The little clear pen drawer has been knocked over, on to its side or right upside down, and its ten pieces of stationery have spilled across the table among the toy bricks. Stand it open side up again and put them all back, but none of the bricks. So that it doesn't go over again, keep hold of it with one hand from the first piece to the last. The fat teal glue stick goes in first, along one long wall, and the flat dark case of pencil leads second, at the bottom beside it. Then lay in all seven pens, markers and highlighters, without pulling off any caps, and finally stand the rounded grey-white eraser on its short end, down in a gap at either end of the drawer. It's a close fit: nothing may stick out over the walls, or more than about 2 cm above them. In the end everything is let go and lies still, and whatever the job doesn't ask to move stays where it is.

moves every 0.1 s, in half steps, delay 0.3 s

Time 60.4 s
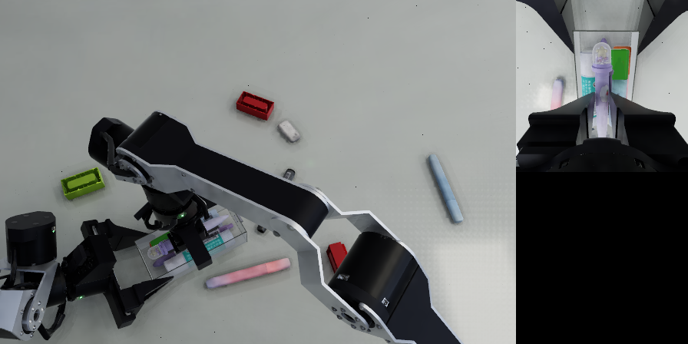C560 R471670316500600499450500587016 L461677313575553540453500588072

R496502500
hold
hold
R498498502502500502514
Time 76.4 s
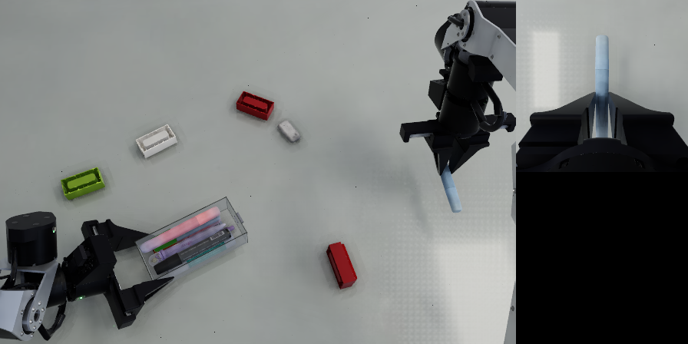C560 R570665342505595470400503493014 L461677313575553540453500588072

R355498456512542503490
R352498458512542507490
R350498458507542509490
R350498458503540510490
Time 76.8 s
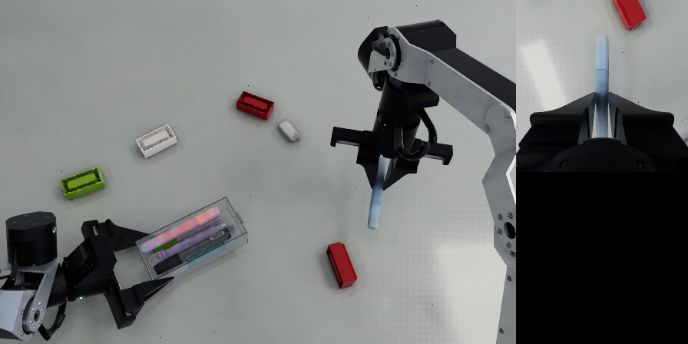C560 R541664335499598479404505526014 L461677313575553540453500588072

R350498460499540512490
R350500460497540514490
R348502462493540514490
R348504460489540513490
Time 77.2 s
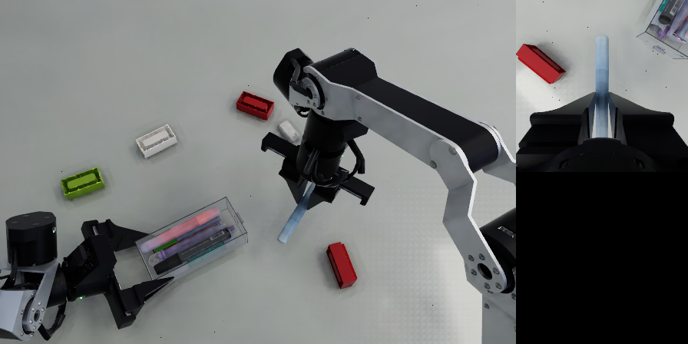C560 R512664327488598485418499557014 L461677313575553540453500588072

R368506465485534511490
R390508469485528509490
R433524484490518505490
R466536492494508504490
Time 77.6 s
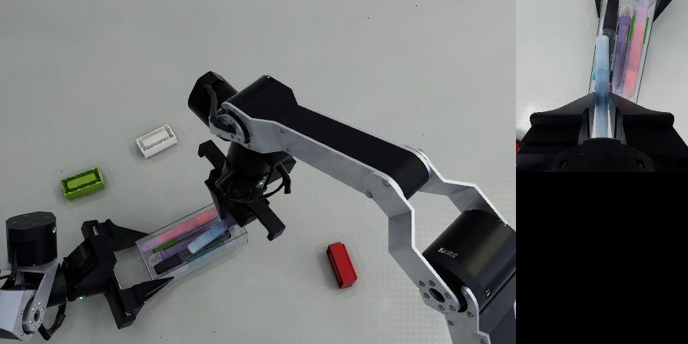C560 R483664319476596485440497580014 L461677313575553540453500588072

R490534497496504500490
R494526498
R498516498
R500508498
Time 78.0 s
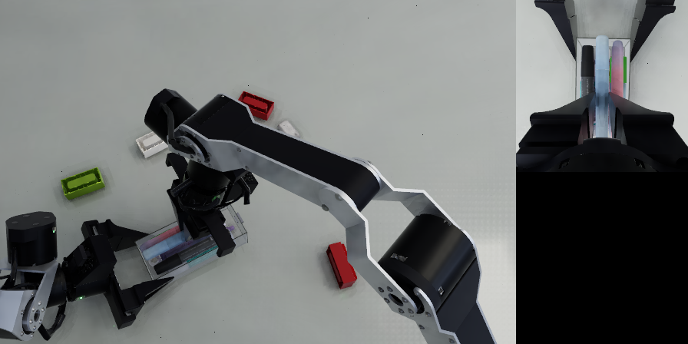C560 R471668316470594483449499586014 L461677313575553540453500588072

R500502496
hold
R498502498500502502514
R498500498500502502506
